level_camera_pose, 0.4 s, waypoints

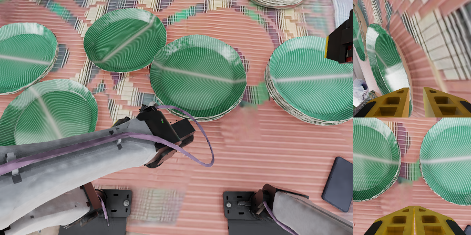R 271 249 217, 1 88 48, 100 -1 0, 0. L -164 470 137, -62 64 46, 52 77 -37, 13. Camera 557, -2 94 35, 100 2 0
R568562304501588548600499500000 L459618284438564546552577463013

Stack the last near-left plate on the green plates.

L444623283424562522559579483012
